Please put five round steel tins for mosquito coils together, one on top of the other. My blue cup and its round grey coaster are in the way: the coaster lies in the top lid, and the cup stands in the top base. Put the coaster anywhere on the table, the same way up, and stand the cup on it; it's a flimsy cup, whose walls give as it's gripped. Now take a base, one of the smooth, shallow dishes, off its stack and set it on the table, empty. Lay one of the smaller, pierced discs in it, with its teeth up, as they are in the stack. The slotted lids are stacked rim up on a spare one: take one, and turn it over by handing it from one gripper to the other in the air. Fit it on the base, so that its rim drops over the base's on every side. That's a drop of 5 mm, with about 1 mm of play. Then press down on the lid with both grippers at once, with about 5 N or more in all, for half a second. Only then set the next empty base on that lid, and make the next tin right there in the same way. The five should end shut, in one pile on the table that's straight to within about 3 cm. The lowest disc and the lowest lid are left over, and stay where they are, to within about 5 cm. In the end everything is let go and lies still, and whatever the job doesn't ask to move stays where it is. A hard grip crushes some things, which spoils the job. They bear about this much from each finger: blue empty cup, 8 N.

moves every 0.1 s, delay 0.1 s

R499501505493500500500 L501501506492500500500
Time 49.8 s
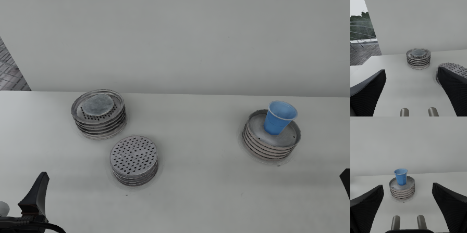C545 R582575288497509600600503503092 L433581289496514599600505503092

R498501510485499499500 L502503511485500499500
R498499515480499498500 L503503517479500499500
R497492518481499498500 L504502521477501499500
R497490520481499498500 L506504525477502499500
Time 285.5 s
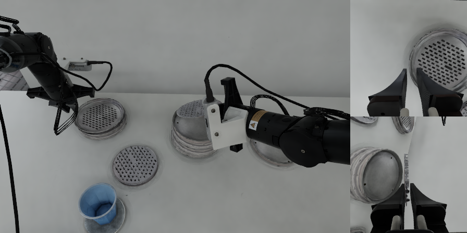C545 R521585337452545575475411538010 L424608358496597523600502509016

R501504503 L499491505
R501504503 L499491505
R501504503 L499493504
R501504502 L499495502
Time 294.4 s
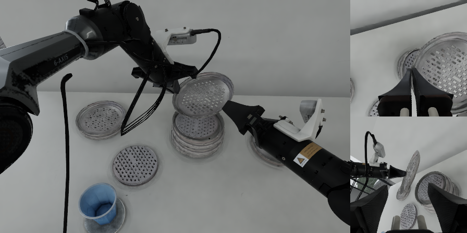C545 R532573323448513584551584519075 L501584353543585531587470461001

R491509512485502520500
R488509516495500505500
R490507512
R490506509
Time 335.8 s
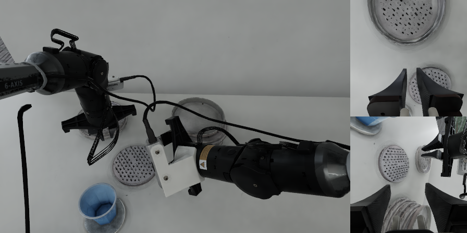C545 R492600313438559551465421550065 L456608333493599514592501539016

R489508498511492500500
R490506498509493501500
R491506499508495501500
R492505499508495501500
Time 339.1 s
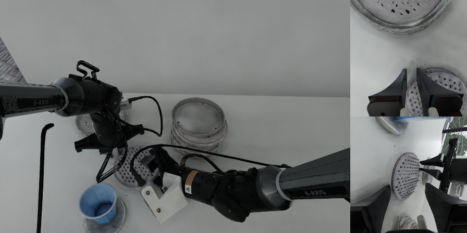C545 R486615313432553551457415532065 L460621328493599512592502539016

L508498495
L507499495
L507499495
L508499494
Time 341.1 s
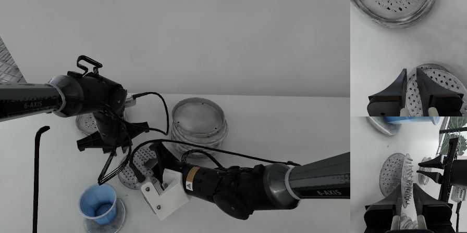C545 R485608313431551552459414530011 L461614328494599515592500539016

R510494492498500498490 L474480519500505500500
R511495491497500497490 L472489521500506500500
R508479495498500499490 L471495523501506500500
R506467498 L469499524500506501500
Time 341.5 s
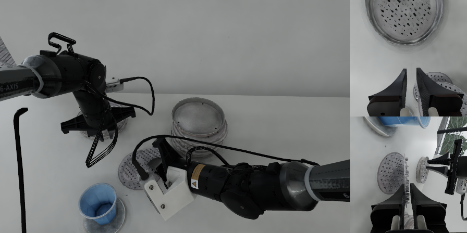C545 R488604311432553551458415532010 L453608335495598517594499534016

R508462502501501502490 L472501522500506501500
R511460508504503505490 L475500521501506500500
R514463511505504506490 L479499517501506500500
R519467516505506506490 L480499518501506500500
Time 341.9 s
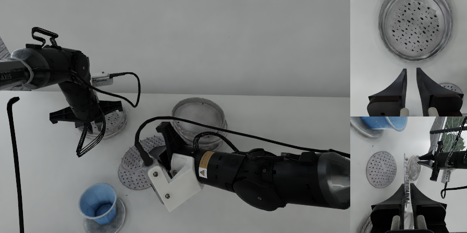C545 R490591312431548554462412529010 L445609341495598517596500529016

R524471519504507505490 L479498519502505500500
R525476520504507504490 L480498519502505500500
R529484523503509503490 L479498518502505500500
R532490526502510502490 L479497519503506500500
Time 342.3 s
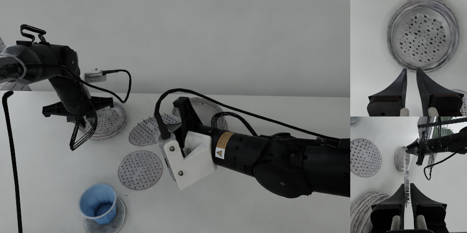C545 R497580318432540562470409527010 L438610346495598519597500524016

R533495527501510501490 L480497518503506500500
R534500529500511500490 L479496519503506501500
R534505528499511499490 L480496520504506501500
R533508526498511499490 L481495519504506501500
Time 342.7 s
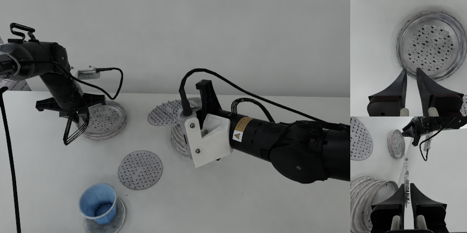C545 R507578327440539569474408529010 L432610351496598520598501517016

R524508519499508499490 L487495515503504500500
R520509516499506499490 L488494514504504500500
R518510515499505499490 L489494513504503500500
R517511514498505499490 L490493512504503500500
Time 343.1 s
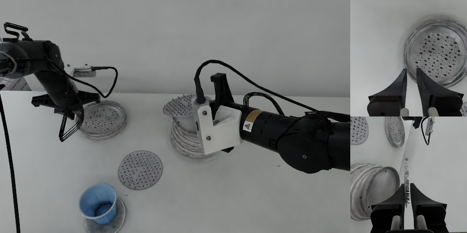C545 R515578333446540574477408532010 L427611354496598521599501513016

R514512512498505499490 L491493512504502500500
R511513510498504499490 L492492511504502499500
R510512509498503498490 L493492511504502499500
R510511510498503499490 L493492510504502499500
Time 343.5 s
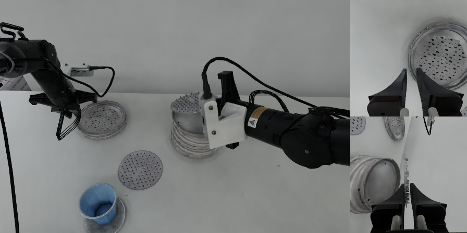C545 R518580335449541576477409534010 L425611355496597522599501511016

R509511509498503499490 L494492510504502500500
R509511509498503499490 L494492510504502500500
R507509508 L495492510504501500500
R505508506 L496492509504501500500
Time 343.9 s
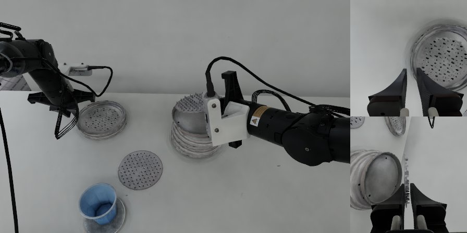C545 R520581337451542576477409535010 L424611356496597523600502509016

R503507505 L497492508503500499500
R501506504 L497491507503500499500
R501506504 L498491507504500499500
R501506504 L498492505503500499500
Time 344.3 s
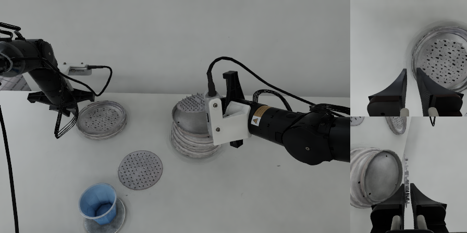C545 R521581337451542576477409535010 L424611357496597523600501509016

R501506504 L499493505
R501504503 L499493504
R500502502 L500495503
L500497501
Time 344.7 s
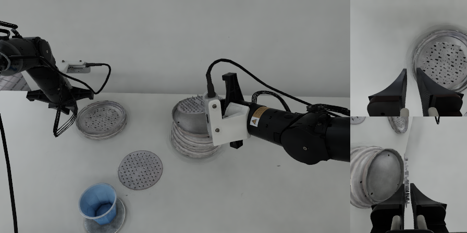C545 R521583338452543576477410537010 L424610358497597525600501509016

L500497501
R500498500
R500497500
R500498500
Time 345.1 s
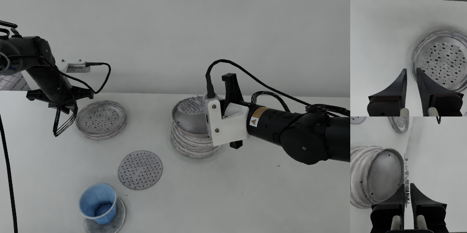C545 R521583338452544576477410537010 L424610358497597525600501509016

hold
hold
hold
hold
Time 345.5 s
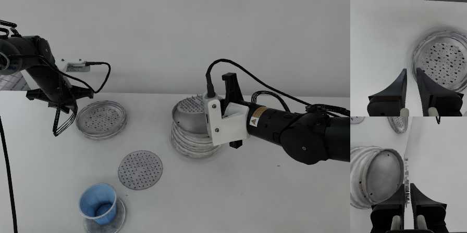C545 R521583338452543576477410536010 L424609358497597525600501509016

hold
R501506500 L501509502
R502510501 L502516504
R502514501 L502520506500501500500
R502516500 L503521506
R501516499 L503521503
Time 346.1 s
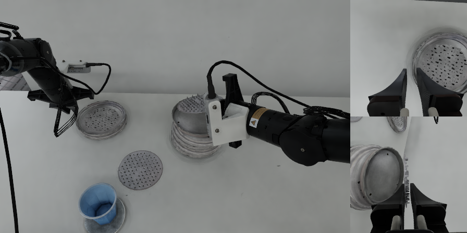C545 R521584339452542577478409535010 L423612360497597526600500509016

R500515499 L502519501
R500514500 L502518501
R500512499 L502517500
R499511501 L502514500
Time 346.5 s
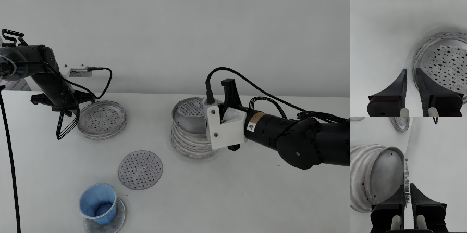C545 R521587339451542577478409535010 L423616360497596526600500509016

R498510503 L502511499
R497509504 L503509499
R498506503 L502508499
R499502502 L502508500
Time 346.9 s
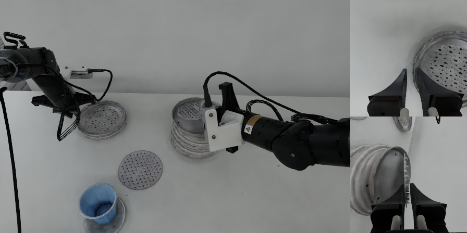C545 R521590340452543576477410536010 L423616360497597526600500509016

L502508500
L503507500
L502504499
L502502499
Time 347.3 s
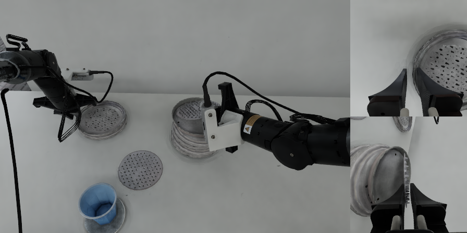C545 R521590340452543576477410536010 L424618360497597526600501509016

hold
hold
hold
hold
R500500500500501500540 L500499500500500500484
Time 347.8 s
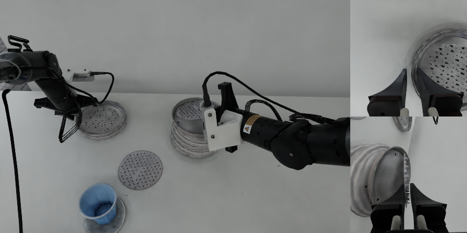C545 R521590340452543576477410536010 L424618360497597525600501509016

R500500500500501500540 L500499500500500500484
R499500500500500500540 L500499500
R499500499500500500537 L499499500
R499500499500500500523 L499500500
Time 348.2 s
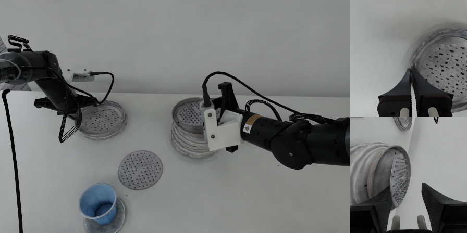C545 R521590341452543577477410536066 L424618360497597525600500509001

R499500499500500500510
hold
hold
hold
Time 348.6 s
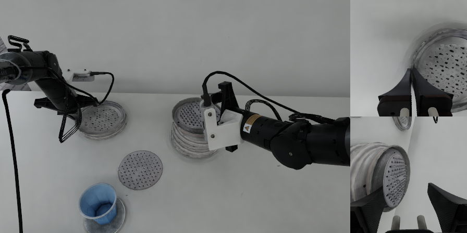C545 R521590341452542577477409536075 L424618360497597525600500508001

R498499502497500498500
R495497505494500496500
R494495508491500495500 L500493500
R494495508490500494500 L500486500
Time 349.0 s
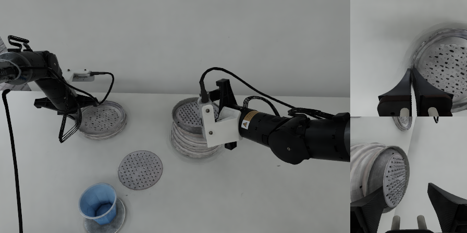C545 R519588342453546575475411539075 L424618360497597525600501508001

R505498492492500496500 L512477499501502499500
R516501476495500496500 L523469499502504497500
R522501467497500498500 L529466499503505497500
R520493470503500501500 L537469500504507495500
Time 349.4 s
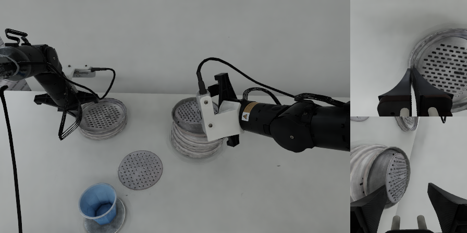C545 R522587338455552573472414544075 L428612360500596526600499506001

R516486477507500505500 L541474499504509495500
R512481482511500507500 L542477499504510494500
R510479485513500509500 L543478498503510494500
R511479486514500509500 L544479497503510494500
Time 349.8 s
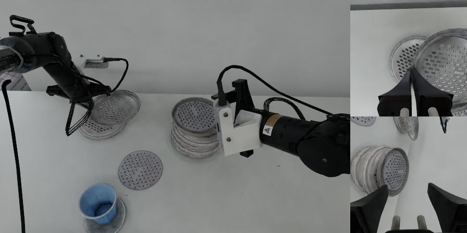C545 R526581331451541577478409535075 L441605360508595530600493495001

R511480486514500509500 L543479497504510494500
R511479486514501509500 L544477498505511493500
R512479486514502509500 L544477499505511493500
R513479486514502508500 L544477499505510493500
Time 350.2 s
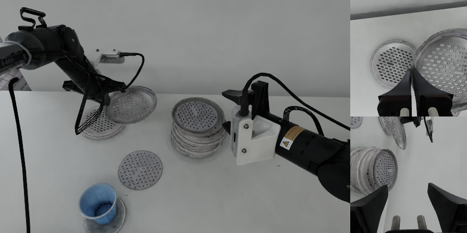C545 R529574326448524582488403520075 L454600359517593532598488483001

R508487491501503518500 L545476499505510493500
R504494495489504528500 L545476499505510492500
R501500499480504535500 L545476499505510492500
R500503499476504538500 L545475499505511492500
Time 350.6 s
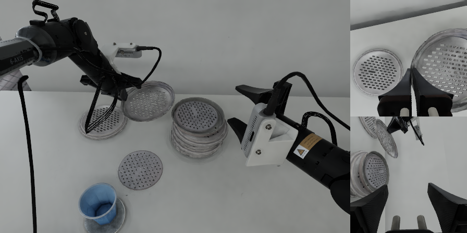C545 R531570324448514584513404524075 L467595358527590533594483472001

R500503499475504540500 L546474498505511492500
R500503499475504539500 L545474498505511492500
R500503499475504539500 L546475498505511491500
R500503499475504540500 L547476498506511491500
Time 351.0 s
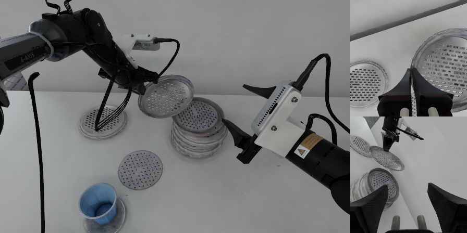C545 R531570324448514584552427544075 L481588358537587534589479459001

R499504500475504539500 L546477498505510491500
R499504500475504539500 L546478498505510490500
R500504500475504539500 L547478498505510490500
R500503500476504537500 L545479498505510490500
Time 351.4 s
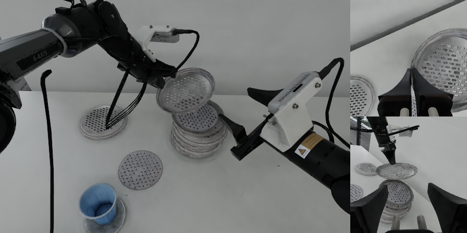C545 R531570324448515584578470554075 L494583358547582534582475448001

R500503500483503526500 L534483498503507492500
R500503500479504533500 L520488499502504494500
R500503500473505543500 L511491500500501496500
R500503500466506554500 L507492500500500496500
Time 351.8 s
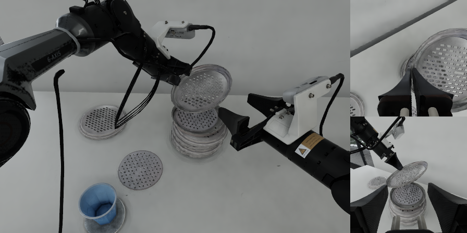C545 R531570324448515584585514550075 L501581357552579533577474442001

R499503500464506557500 L506492500500500496500
R499503500463506557500 L506492500500500496500
R499503500463506557500 L506493500500500496500
R495504507475504539500 L505493500500500497500
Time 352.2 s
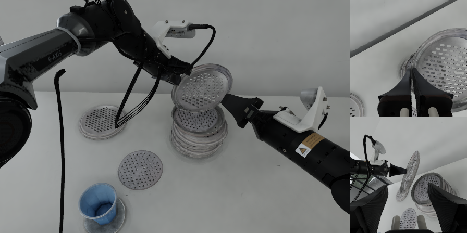C545 R531569324447514584558578523075 L501580357553578533577473442001

R492505514487502520500 L503495500
R490506518496501506500 L502497500
R492504514
R493503512
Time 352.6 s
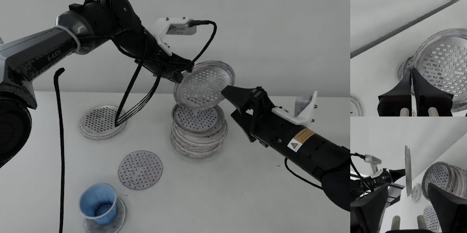C545 R528571328448515584543589511075 L502579357554577533576472442001

R493502511
R493502510
R493502509
R493502509
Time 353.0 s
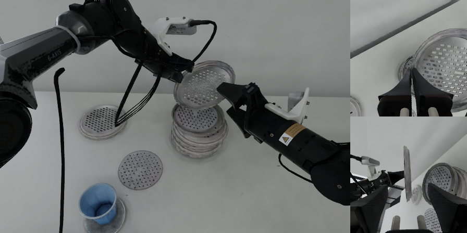C545 R527571331448515584543590511075 L502579357554577533576471442001

R493502509
R494501509
R495501506
R497500504
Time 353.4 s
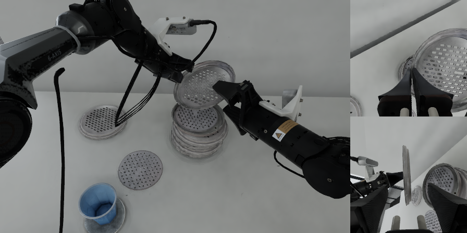C545 R526572333448515584543590510075 L502579357554577533576471442001

R498500502
R498500502
R498499502
R498499501
hold
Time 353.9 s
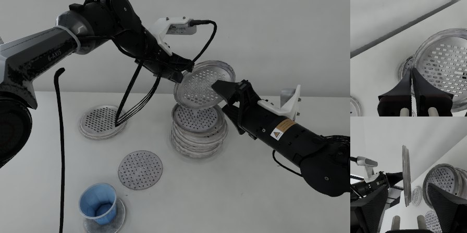C545 R525572333448515584543590511075 L502579357554577533576471442001

hold
hold
hold
R500500499500499499460
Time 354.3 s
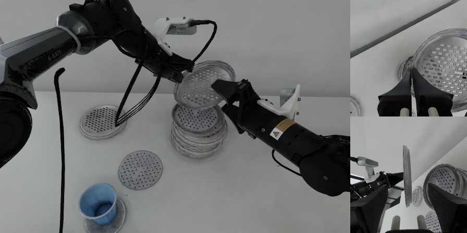C545 R525572334448515584543590511075 L502579357554577533576471442001

R501500499500499499460
R502500499500499499460
R502500499500500500460
R502500499500500500470
